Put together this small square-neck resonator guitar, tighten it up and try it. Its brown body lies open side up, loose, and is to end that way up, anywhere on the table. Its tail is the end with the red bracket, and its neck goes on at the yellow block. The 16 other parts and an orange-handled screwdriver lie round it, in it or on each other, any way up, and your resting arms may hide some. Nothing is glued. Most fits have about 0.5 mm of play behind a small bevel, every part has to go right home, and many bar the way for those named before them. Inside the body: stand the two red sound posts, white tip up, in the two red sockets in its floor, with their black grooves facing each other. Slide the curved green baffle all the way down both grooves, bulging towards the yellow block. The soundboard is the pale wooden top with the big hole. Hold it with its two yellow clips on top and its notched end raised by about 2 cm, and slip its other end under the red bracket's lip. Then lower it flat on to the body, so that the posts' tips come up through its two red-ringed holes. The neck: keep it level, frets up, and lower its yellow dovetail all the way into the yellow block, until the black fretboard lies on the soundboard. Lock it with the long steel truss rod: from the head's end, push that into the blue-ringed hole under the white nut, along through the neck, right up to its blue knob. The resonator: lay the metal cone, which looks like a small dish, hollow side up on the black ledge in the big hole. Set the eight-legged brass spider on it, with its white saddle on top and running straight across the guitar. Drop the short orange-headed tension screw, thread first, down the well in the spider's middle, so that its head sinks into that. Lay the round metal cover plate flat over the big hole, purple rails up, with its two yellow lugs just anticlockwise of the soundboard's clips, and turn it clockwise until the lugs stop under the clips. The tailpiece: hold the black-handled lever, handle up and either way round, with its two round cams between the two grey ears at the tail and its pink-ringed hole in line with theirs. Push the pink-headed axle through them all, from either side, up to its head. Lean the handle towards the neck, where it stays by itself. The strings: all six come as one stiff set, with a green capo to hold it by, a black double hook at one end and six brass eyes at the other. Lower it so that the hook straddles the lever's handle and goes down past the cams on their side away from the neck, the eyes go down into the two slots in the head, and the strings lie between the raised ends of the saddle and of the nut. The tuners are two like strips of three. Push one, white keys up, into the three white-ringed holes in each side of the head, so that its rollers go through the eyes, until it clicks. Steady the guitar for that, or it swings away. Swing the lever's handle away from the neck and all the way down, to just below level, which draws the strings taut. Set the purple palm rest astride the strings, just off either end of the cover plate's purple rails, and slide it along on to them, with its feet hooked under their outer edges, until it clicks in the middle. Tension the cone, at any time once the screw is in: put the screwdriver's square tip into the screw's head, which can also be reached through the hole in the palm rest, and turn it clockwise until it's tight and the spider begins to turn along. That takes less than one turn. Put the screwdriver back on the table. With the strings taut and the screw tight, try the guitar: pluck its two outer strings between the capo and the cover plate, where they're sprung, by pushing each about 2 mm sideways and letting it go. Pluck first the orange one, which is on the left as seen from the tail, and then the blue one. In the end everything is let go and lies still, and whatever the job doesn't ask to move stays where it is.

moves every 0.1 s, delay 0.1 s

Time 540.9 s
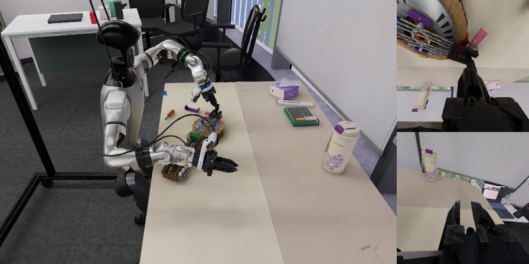C536 R529652411598516485489475404020e438646412 L520671532543590503494499600000e468611555

L510502516
L509505517
L508509516
L507511516
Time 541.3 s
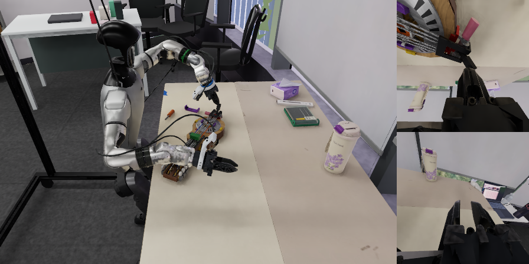C536 R529652411598516485489475404020e438646412 L523672536543590503494500600000e468612555

L507513514
L506514512
L505515510
L504513508
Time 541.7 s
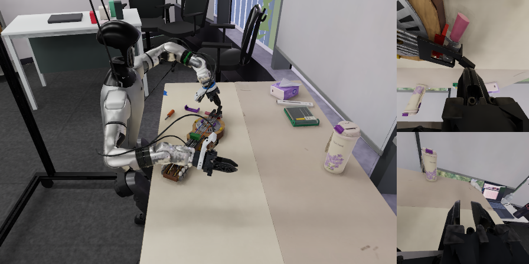C536 R529652411598516485489475404020e438646412 L525677540543590503494499600000e469615555

L503509506
L503508504
L502507503
L502506502
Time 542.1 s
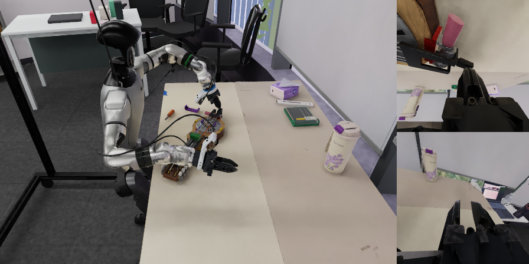C536 R529652411598516485489475404020e438646412 L526681541543590503494499600000e470616555

L501505502
L501506502
L501507502
L501507501
